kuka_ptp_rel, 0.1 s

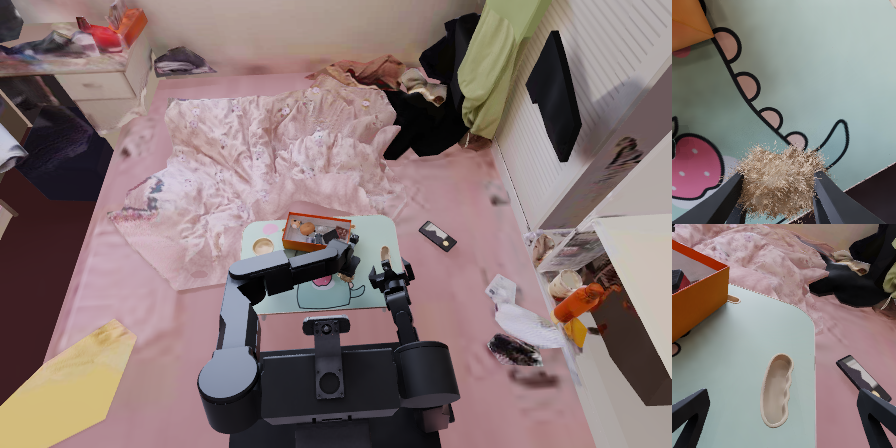R joints 4 11 5 -106 6 2 31, 442 -222 101, 94 1 -34, 12 -95 29, 99. L joints 61 -4 -88 76 78 41 -70, 439 -76 69, 1 -15 -99, -50 -86 12, 38. Camera -150 -9 1304, 54 -3 -84, -7 -100 -1

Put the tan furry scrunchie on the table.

L: PTP_REL {A1 -0.59, A2 0.21, A3 -0.17, A4 -0.75, A5 -0.16, A6 -0.30, A7 0.60}
L: GRIP(31.6)
